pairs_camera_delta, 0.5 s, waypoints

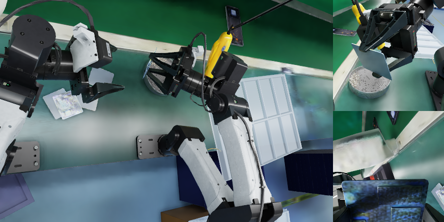R -34 -116 628, -92 -39 -8, -26 45 85, 57. L -113 -93 543, 79 -6 61, 22 96 -19, 88. Camera 702, 53 -15 -84

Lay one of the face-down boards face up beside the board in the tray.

R: position x=+80 y=+32 z=+102 rotation rx=-23.9 ry=+26.1 rz=+3.0 grip=-6 | L: position x=-18 y=-14 z=+61 rotation rx=-8.6 ry=-28.6 rz=-23.3 grip=-1
